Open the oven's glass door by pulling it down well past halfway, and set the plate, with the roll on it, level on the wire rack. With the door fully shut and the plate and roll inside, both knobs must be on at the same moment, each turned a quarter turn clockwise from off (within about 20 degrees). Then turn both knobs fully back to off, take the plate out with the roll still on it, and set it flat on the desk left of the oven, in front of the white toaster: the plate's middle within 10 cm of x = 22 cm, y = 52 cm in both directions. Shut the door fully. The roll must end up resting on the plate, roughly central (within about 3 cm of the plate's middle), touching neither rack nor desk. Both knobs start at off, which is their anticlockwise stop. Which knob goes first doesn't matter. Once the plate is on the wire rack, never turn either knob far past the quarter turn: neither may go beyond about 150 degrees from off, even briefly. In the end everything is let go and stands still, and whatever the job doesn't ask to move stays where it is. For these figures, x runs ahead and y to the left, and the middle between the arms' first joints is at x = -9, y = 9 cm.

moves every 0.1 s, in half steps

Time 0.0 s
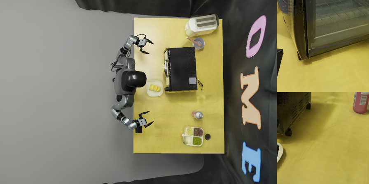C588 R534948206589525539539506408082e461951217 L535951342589526462462497408082e471960327

L506506488506504502500
L513510478514508504500
L527520455530520507487
L536528439540526509487e486484516
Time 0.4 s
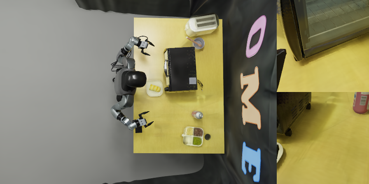C588 R534948206589525539539506408082e461951217 L538954337585532459455505411073e471960328

L542542413558544506478e483478522
L543552391570558502484
L533556383582570488479
L519560382587578480486
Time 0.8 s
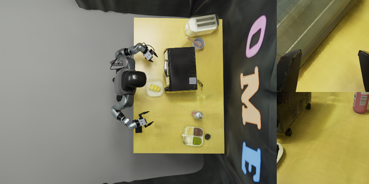C588 R534948206589525539539506408082e461951217 L544963320570553451429539441046e471956333

L509560386585586470483
L507560392581590464489
L503562402569590460486
L498562410559592462491
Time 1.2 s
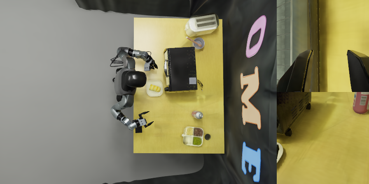C588 R534948206589525539539506408082e461951217 L546974302555564446427568508027e476954338

L492560424541590465492
L490556436529588471495
L485552450517586476495
L483548458511588478500
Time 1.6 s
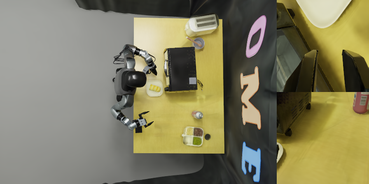C588 R534948206589525539539506408082e461951217 L546982292536566434460575553020e489953343

L479544467504582486500
L477540475500574490500
L476532485498556496500
L482524494498542498500
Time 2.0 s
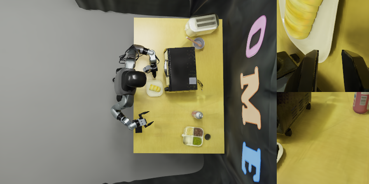C588 R534948206589525539539506408082e461951217 L544988287511565425490576564019e502952342

L488512498500522500500
L496502500500510500500
L500496498
L504494498
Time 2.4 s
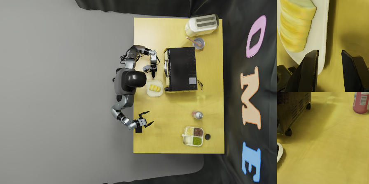C588 R534948206589525539539506408082e461951217 L542990287505566425493575565019e505953341

L508492498
L508492498
L506494498
L502496500
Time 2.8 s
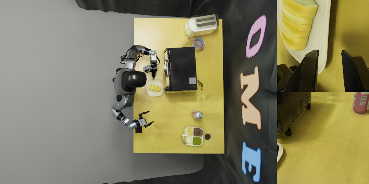C588 R534948206589525539539506408082e461951217 L542990287505565424494576565019e505952341

L502496500
L502496500
hold
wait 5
R512502506498498504500 L506508488500502500500
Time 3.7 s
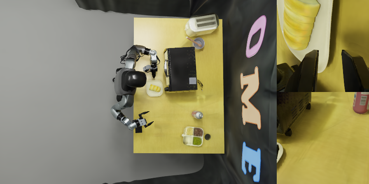C588 R534948206589525539539506408082e462951216 L543989287505565424495576564019e505953341

R526506513496498508500 L511516476500504500500
R551512527490496516500 L507528474
R567516536487494522500 L499534476
R589524554479492525495 L497532478
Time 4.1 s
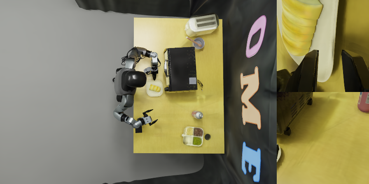C588 R545949211585534541542503409081e470950210 L544992282504564423496577564019e507955338

R600532567475492525495 L499528478
R600542589467486519492 L500522482
R591550600462484513494 L500518484
R553554619444474489489 L498514488502502500493
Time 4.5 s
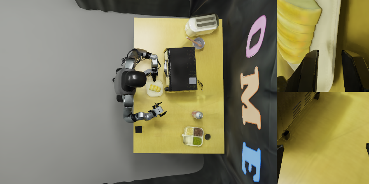C588 R562955228578548540551488415071e488950203 L544995279504564423496577564018e508957335

R521550633431466464492 L496512490502502500493
R493534624424462436490 L496512494502502502493
R485512612422462420494 L496512496
R476502591432470422494 L496512498
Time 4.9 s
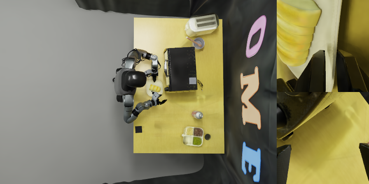C588 R562963246585539534552437443060e490948202 L545996278504564423496577564009e508957334

R472494579442476430500 L496512500
R475494553457486449500 L496512502502500500492
R481496532467494461500 L496510502504500500492
R490494516483498478500 L496508502
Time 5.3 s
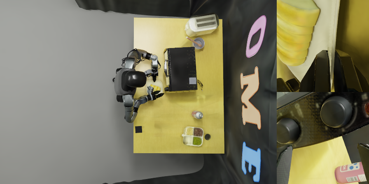C588 R558964255591523534535413466057e493949203 L545996278505564423496577564004e508957334

R496490508492498488500 L494508502
R502486504498500492500 L494508500
R504486502500500494500 L496508500
R504486502500500494500 L496506502
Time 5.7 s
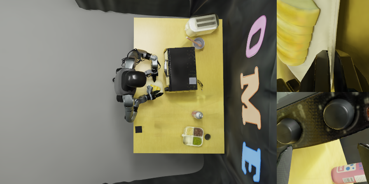C588 R557965256591522534533411468057e493950203 L545996278505564423496577563004e508958334

R504486502 L496506502
R502488502 L496504502
R500492502 L496504502
L498504502
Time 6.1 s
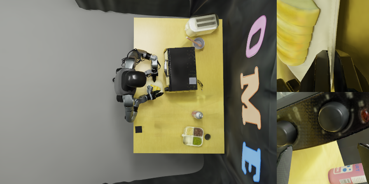C588 R558963256592520534532411468057e493950203 L545996278505564423496577563004e508958334

L498504502
L498504502
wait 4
R500496506496492496500 L498498500496500500497
R500490514494482494500 L496494500490500500497
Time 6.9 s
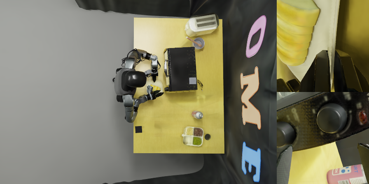C588 R558962256591519536531410470057e494949202 L545996278505563422496578563004e508958334

R499480528488466486500 L492488500486502500497
R501476538486456484500 L488482500486502500497
R502466558483440474500 L484474510488494500497
R502460572483430468500 L482468518490486498497
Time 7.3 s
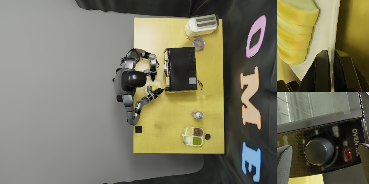C588 R558956264579511561523403488057e500942199 L541996280505560420494580560004e503957336

R506458590485426464493 L481464536490474498497
R509458602489426462493 L487458546490464494497
R517472600493444472492 L492456562490454490497
R520492591494462484495 L498452572490446488497
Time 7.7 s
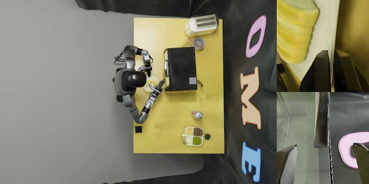C588 R560948283548500587503400499048e513939203 L533995291520562424479579558004e487954341

R524502569496484494493 L504452584490442486497
R529506553496496498495 L506450590490440484497
R529504537498502500493 L507450596492442482498
R529500527498504500495 L505450598492444482498
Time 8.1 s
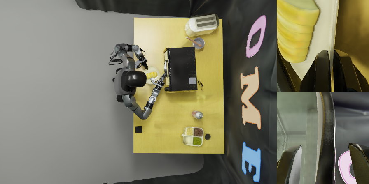C588 R562949294542501591501400500040e520943211 L529992308546562436461579548003e469946342

R524498511498504500487 L507450602494446484497
R516496502500504500489 L505450602494448484498
R512494498502504500466 L505446602494452484498
R512492498502504500471 L503448606494454486498
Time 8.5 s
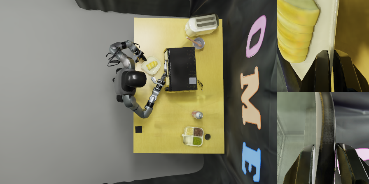C588 R563949295543500590500400499018e521943212 L526988326564561453450579535003e460939340

R510498498498502502482 L501448608494456486497
R510498498498502502482 L501448608494456486498
R510498498498502502482 L501448606496460486498
R510498498 L503448606496462486497
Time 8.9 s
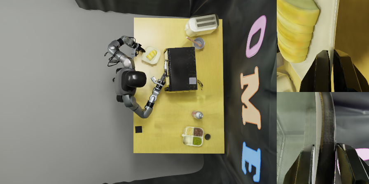C588 R563949295543500590500400499018e521943212 L523983344573561470443579523003e458933340

R510498498 L505450598496468486498
R510498498 L508452590496470486498
R510498498 L508456574498476488498
R510498498 L508460564498480488498
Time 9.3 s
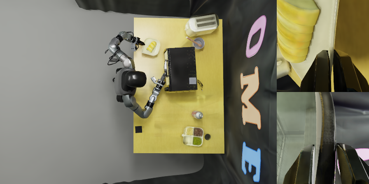C588 R563949295543500590500400499018e521943212 L522980358577561481441579514003e459930343

R510498498 L511464548498486486498
R510498498 L511466540498488486498
R510498498 L513468524498492486498
R510498498 L516470514500494486498
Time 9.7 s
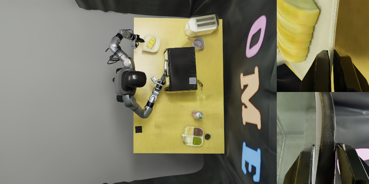C588 R563949295543500590500400499018e521943212 L522979363577561484440579511003e461929344

R510498498 L516472508500496486498
R510498498 L514474506500496486498
R510498498 L512474508500496488498
R510498498 L514474508500498488498
